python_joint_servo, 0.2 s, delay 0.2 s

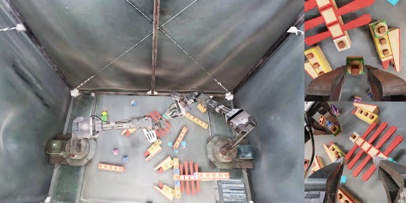R joints -55 8 27 68 65 -80, 204 -102 157, -36 77 -53, 85 4 -52, 47. L joints 11 22 -7 0 75 -15, 83 31 110, -1 1 -100, -91 -41 0, 30. Camera -220 17 1235, 43 -1 -90, 2 -100 2
right.servo_j([-0.954, 0.137, 0.470, 1.190, 1.140, -1.388])
right.gripper.move(0.047)
left.servo_j([0.197, 0.386, -0.120, 0.007, 1.314, -0.257])
left.gripper.move(0.030)

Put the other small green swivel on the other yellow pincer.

right.servo_j([-1.016, 0.201, 0.420, 1.311, 1.172, -1.385])
right.gripper.move(0.048)
left.servo_j([0.345, 0.340, -0.064, 0.005, 1.295, -0.291])
left.gripper.move(0.000)
